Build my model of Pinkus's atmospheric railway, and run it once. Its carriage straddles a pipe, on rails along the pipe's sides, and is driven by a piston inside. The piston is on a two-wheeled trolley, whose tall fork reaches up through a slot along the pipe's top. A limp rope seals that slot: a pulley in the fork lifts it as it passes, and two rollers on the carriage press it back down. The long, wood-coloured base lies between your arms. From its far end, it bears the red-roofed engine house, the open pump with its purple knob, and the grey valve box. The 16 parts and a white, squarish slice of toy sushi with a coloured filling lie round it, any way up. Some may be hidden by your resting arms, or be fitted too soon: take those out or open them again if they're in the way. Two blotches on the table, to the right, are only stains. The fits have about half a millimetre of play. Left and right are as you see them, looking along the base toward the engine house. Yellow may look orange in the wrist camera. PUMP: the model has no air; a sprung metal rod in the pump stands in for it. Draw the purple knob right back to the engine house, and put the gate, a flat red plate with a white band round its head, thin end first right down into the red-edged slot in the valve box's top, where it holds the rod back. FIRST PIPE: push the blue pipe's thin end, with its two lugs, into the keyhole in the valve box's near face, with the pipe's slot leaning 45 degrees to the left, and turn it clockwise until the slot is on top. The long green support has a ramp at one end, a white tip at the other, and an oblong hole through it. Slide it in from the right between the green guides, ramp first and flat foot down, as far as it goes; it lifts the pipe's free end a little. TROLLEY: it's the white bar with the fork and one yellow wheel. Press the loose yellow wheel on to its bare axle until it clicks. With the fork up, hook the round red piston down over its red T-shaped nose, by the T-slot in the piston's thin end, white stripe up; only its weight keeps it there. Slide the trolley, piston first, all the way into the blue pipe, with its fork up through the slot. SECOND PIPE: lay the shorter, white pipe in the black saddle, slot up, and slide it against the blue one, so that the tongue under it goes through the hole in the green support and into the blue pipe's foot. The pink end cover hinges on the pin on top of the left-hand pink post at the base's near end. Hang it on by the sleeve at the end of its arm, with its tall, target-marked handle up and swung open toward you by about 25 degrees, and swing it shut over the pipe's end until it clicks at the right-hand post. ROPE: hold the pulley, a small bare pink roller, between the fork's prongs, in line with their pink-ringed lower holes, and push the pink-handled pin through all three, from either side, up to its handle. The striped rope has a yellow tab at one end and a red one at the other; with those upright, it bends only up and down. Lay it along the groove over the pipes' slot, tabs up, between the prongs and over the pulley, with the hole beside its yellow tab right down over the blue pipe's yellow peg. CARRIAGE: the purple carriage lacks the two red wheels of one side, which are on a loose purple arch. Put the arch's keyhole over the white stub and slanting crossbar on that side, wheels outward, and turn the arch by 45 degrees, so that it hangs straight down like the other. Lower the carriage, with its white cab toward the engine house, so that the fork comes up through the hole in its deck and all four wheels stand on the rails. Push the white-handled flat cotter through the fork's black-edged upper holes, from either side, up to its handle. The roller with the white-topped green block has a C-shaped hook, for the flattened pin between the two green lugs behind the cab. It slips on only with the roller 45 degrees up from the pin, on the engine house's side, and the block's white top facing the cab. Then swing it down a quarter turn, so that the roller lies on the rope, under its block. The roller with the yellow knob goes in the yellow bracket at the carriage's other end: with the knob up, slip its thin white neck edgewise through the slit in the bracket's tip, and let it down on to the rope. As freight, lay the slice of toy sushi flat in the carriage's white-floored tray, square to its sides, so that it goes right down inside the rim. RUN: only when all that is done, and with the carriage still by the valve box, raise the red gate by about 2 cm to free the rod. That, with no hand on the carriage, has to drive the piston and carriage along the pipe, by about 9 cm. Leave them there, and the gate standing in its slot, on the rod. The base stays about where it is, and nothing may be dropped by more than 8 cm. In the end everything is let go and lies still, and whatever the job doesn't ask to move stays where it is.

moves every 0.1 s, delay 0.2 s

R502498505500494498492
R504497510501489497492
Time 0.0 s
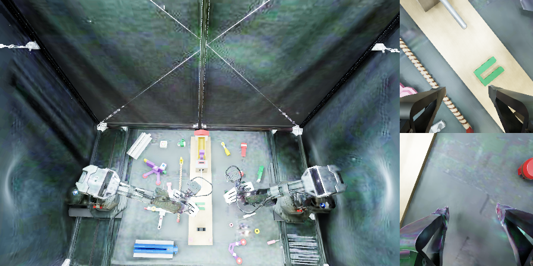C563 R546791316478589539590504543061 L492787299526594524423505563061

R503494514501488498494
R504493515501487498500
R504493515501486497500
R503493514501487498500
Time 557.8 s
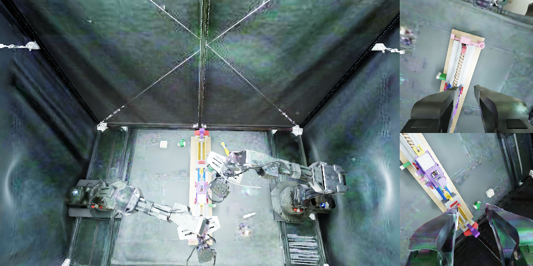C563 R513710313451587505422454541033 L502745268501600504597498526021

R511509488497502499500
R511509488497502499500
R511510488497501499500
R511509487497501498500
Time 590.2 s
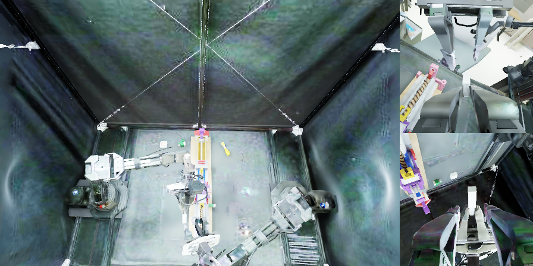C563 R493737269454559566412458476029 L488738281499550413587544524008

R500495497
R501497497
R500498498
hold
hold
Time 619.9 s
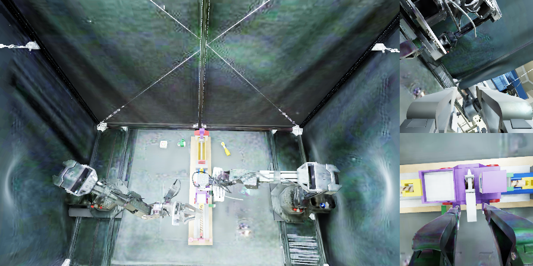C563 R515769310458591496501505600029 L507739279600499499501586550026

R508483502
R508482503
R505486503
R502491503
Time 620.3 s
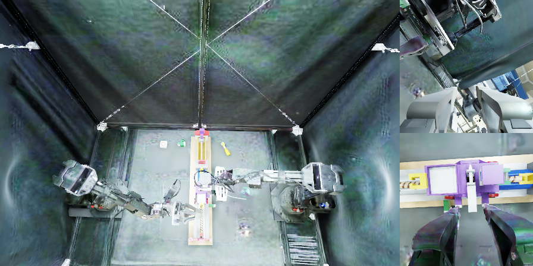C563 R518765310458591496501505600029 L507739279600499499501586550026

R500495503
R499496503
R499496503
R499496503
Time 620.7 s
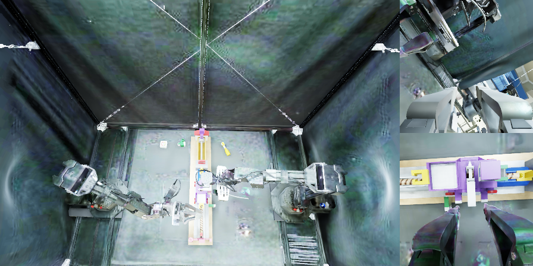C563 R519763310458591496501505600029 L507739279600499499501586550026

R499496501
R498497501
R498498500
R498498500
hold
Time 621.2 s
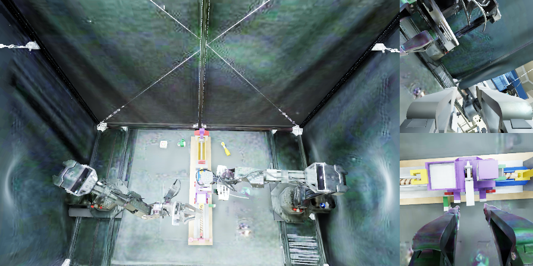C563 R519763311458591497501504600029 L507739279600499499501586550026

hold
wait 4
L498504509507500503534
L495509517514500507534
L493512526518499509521
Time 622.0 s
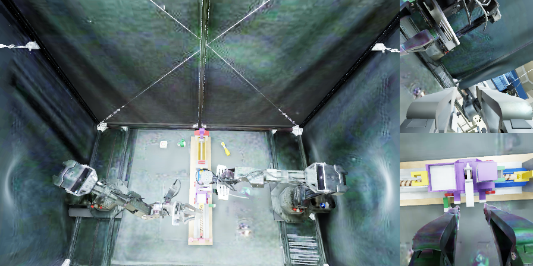C563 R519762311458591497501504600029 L507739279600500498501586551033

L493512530519499509500
L493512529520500510500
L493513529520500510500
L493513529519501510500
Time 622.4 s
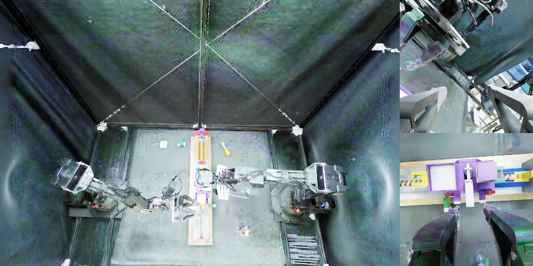C563 R519762311458591497501504600029 L505743286600510499494572569059

L492514528519501511500
L492513529519502511500
L492514529518502511500
L493514531518502511500
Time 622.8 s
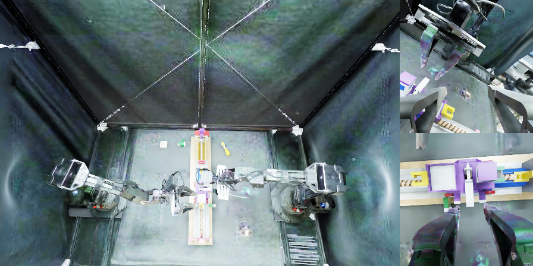C563 R519762311458591497501504600029 L503747295598522501488551585059

L492513529518503511500
L493512529518503511500
L493512529518504512500
L494511530517504512500
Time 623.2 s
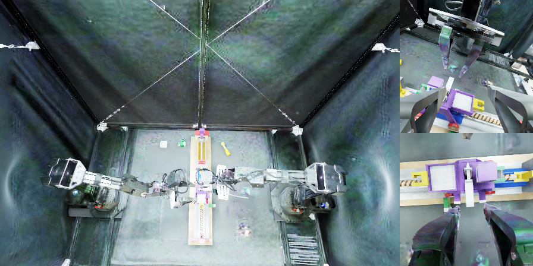C563 R519762311458591497501504600029 L500753304594534504486527595059

L495508530516505511500
L495507530515505511500
L495507530515506511500
L495508530515507512500
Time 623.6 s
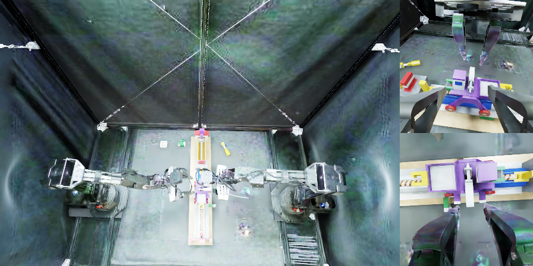C563 R519763311458591497501504600029 L497758314588547507491503600059

L495510530515507513500
L495512530513508514500
L495512530512508514500
L495511531511508514500
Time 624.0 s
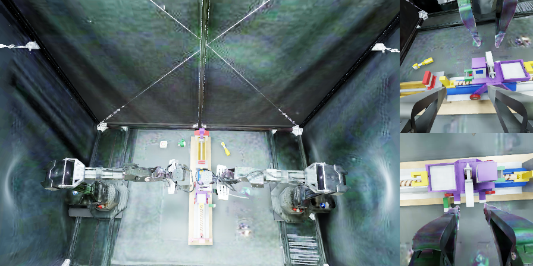C563 R519763311458591497501504600029 L494762323580559509503481598059

L495511530510508513500
L494511530510510514500
L494511531509510514500
L494512531508511514500
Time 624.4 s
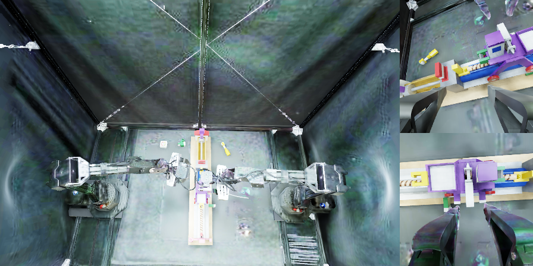C563 R519763311458591497501504600029 L492767333570571510520467592059

L494512531507511514500
L494511531506512514500
L494511530506512514500
L494511530505513514500
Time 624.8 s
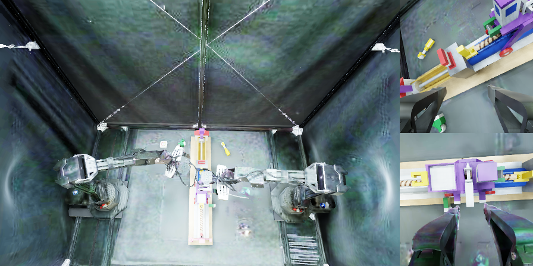C563 R519763311458591497501504600029 L489772343558581509541462583059

L494511530504514513500
L494510531503514513500
L493510531502514513500
L493510531501515513500
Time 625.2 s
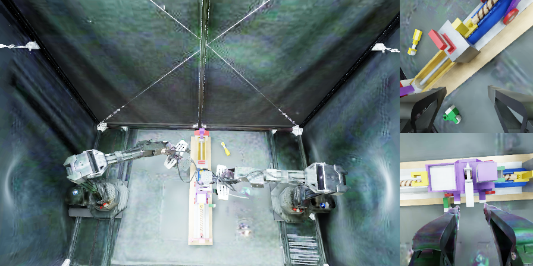C563 R519763311458591497501504600029 L486777353543590506563465569059

L493511531501516512500
L493510531500516511500
L492511530499516511500
L492510531498516511500
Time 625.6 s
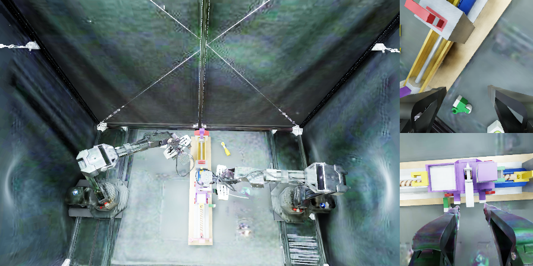C563 R519763311458591497501504600029 L483782363529596502582475552059

L492510530497516510500
L493508529497515509500
L494507525497513507500
L495505520497511505500
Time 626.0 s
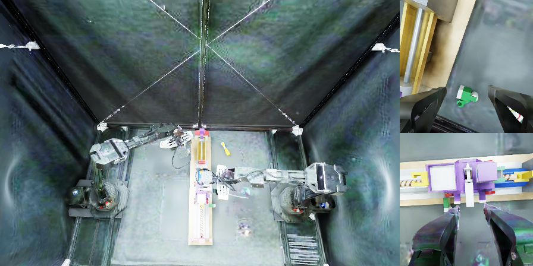C563 R519763311458591497501504600029 L481786373514599495594488532059

L497501513498505503500
L498499511498504502500
L499499510498504501500
L498500511498505501500
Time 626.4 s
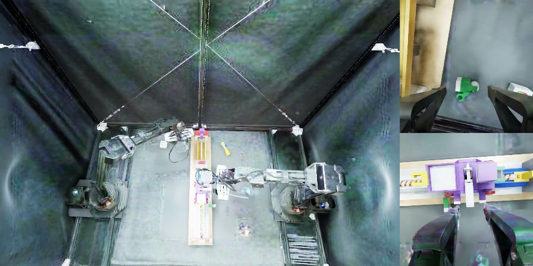C563 R519763311458591497501504600029 L479789379506599492598496519059

L497499511499504501500
L498498510499503501500
L498499510498503501500
L498499510498503501500
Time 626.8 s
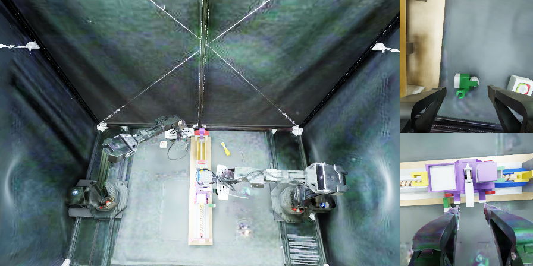C563 R519763311458591497502504600029 L478791382503599490599498512059

L498498507
L499496504
L500495503
L500495502
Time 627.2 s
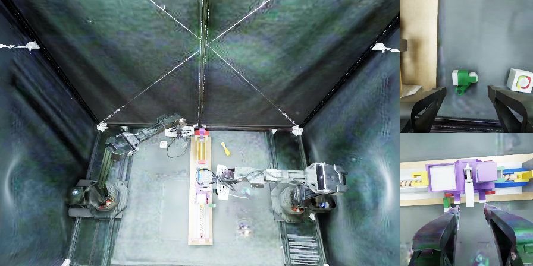C563 R519763311458591497502504600029 L477792384500599488600501508059

L500495502
L500495502
L500495501
L501496501
L501497501
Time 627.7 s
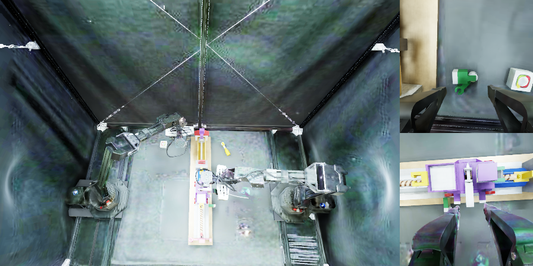C563 R519763311458591497502504600029 L477792385500599488600501508059

L501498500
L501498500
hold
L501498500
L500498501
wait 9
L500509499501500501500
L500517498
L499521497
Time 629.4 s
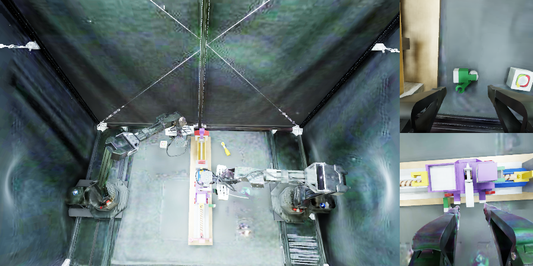C563 R519763311458591497502504600029 L478791385501599488600500509059

L498523494
L498524493
L498523493499500503500
L498523493499501503500
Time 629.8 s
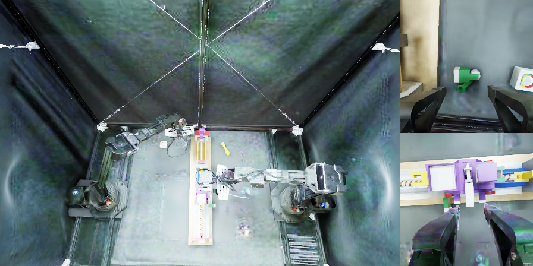C563 R519763311458591497502504600029 L478793386502600490600498509059

L498519492499501503500
L498519492498501503500
L499519492498501503500
L498521492498501503500
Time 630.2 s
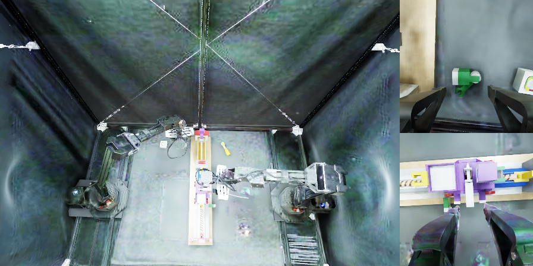C563 R519763311458591497502504600029 L478796386502600491600499510059

L498518492498501503500
L498515492498501503500
L498513492498501503500
L498512492498501502500
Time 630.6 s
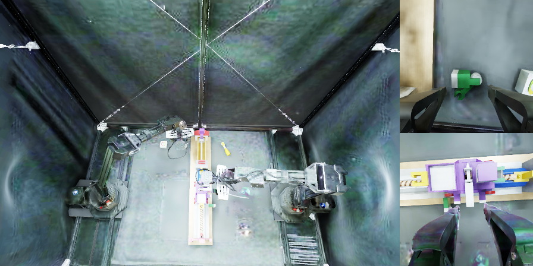C563 R519763311458591497502504600029 L478799386502600491600499510059

L499512492498501502500
L498512492498501503500
L499509494
L499506496
L499503498
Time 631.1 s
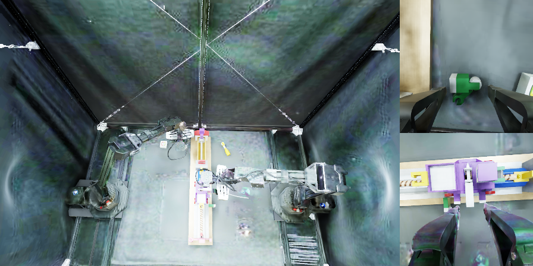C563 R519763311458591497502504600029 L478801385500599490600501509059

L499502499
hold
hold
hold
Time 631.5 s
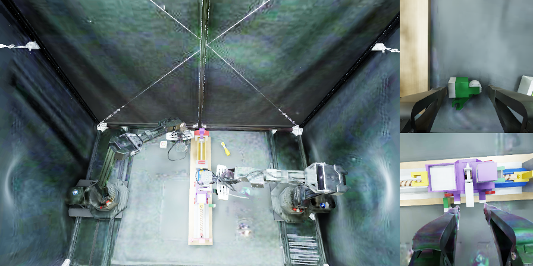C563 R519763311458591497502504600029 L477802384499599489600502509059

hold
L500499500500500500460
L500499501500500499460
L501499500500500499460
L500499500500500500460
L500499500500500500460
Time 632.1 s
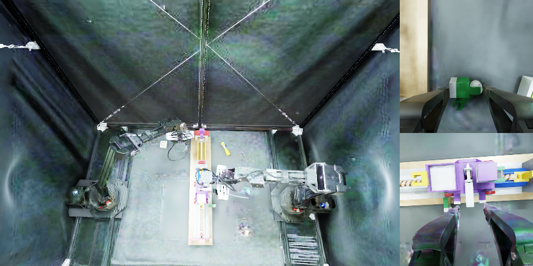C563 R519763311458591497502504600029 L477802384499599489600502509045

L500499501500500500460
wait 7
R501500501500500500505 L501494501
R500499500500500500505 L501488500
L501483500
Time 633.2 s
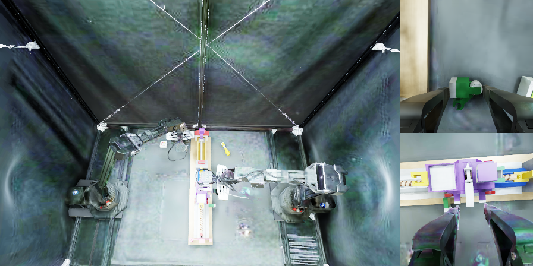C563 R519763311458591497502504600030 L477802384499599489600502509045

L501479500501499499490
L502475500
L502478502502499498490
L502479499502498498490
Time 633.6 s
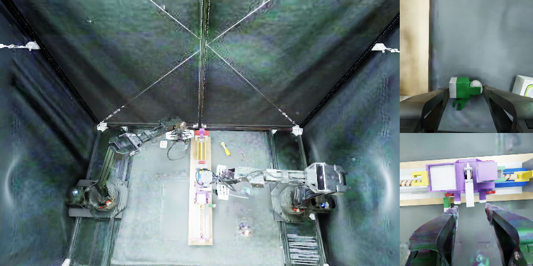C563 R519763311458591497502505600033 L477799383498599488600503509045

L503479496503497498490
L503477494503496497490
L502478491502496498490
L501479491502496498490
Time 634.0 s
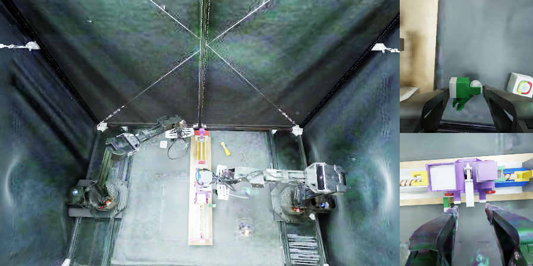C563 R519763311458591497501504600033 L477793383500599490599501512045

L501480491502496498490
L501480491502496498490
L500484492501497499490
R499499499499501502500 L500485492501497499490
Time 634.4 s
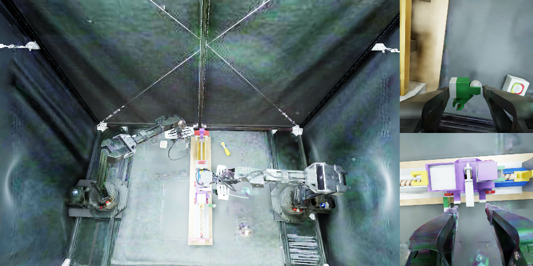C563 R519763311458591497501504600033 L478787381503600492598499518045

R498498497499502503500 L500484491501496498490
R498497497498503505500 L500482490502496498490
R500499495498503505500 L501482489502495498490
R500499494498503505500 L501481489502495498490
